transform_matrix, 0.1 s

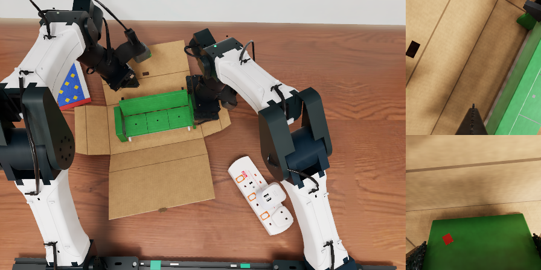R 421 35 45, -6 36 -93, -98 -21 -1, 87. L 458 194 111, 10 -42 -90, -79 -58 18, 0. Camera 43 1 750, 39 1 -92, 2 -100 -1
right matrix: 0.202 -0.977 -0.064 0.421 -0.910 -0.212 0.357 0.035 -0.362 -0.014 -0.932 0.045; gripper: 0.087
left matrix: 0.599 -0.794 0.103 0.458 -0.698 -0.581 -0.418 0.194 0.392 0.179 -0.902 0.111; gripper: 0.000

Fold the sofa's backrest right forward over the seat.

right matrix: 0.202 -0.977 -0.063 0.421 -0.910 -0.212 0.356 0.035 -0.361 -0.014 -0.932 0.045; gripper: 0.046
left matrix: 0.572 -0.815 0.090 0.455 -0.713 -0.549 -0.437 0.182 0.406 0.186 -0.895 0.109
